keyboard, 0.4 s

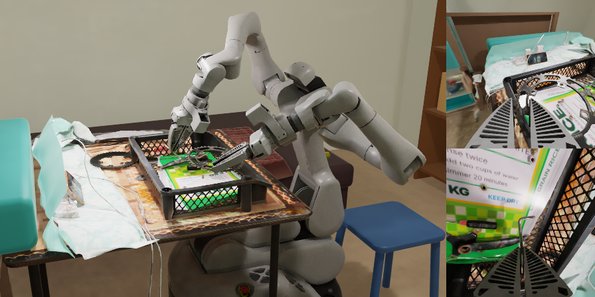R -174 619 1703, -42 87 25, -81 -23 -53, 4. L -15 557 1380, -85 53 3, 4 1 100, 30. Camera 720, 0 34 94, 100 0 0

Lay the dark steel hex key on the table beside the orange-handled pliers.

R> r9 x4 L> x30
